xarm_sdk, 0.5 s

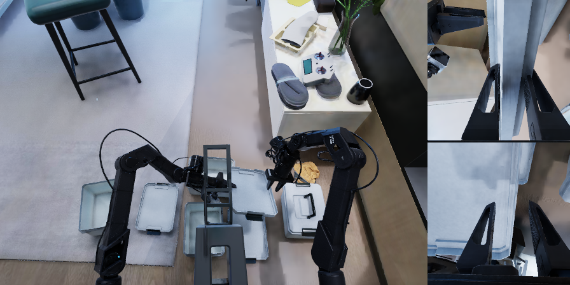R 285 -233 285, -31 25 -92, -6 -97 -24, 33. L 276 -66 295, -11 -93 -36, -30 37 -88, 19. Camera -119 7 1291, 53 0 -85, -3 -100 -2
right.set_servo_cartesian([284.6, -232.5, 284.9, -165.4, 18.3, 1.2])
right.set_gripper_position(303)
left.set_servo_cartesian([276.3, -65.6, 294.7, -112.2, -18.8, -179.2])
left.set_gripper_position(171)

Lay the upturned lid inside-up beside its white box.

right.set_servo_cartesian([279.5, -229.0, 276.1, -165.5, 18.5, 1.3])
right.set_gripper_position(307)
left.set_servo_cartesian([276.3, -65.6, 294.8, -112.0, -18.8, -179.3])
left.set_gripper_position(0)
